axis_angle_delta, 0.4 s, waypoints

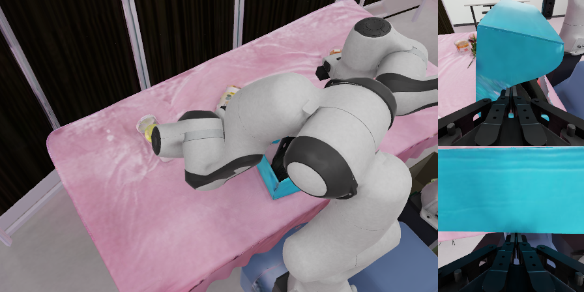R 282 28 281, 0 4 -100, -16 -99 -4, 2. L 383 193 213, -9 -87 -49, -99 12 -3, 1. Camera -154 637 1213, 48 -28 -84, -51 -86 0

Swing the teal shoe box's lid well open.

right position: 5.8 -0.4 2.8; rotation: -0.95 0.00 0.30 2.9; gripper: 0.0
left position: -0.4 0.1 0.0; rotation: 0.48 0.71 -0.51 2.3; gripper: 0.0
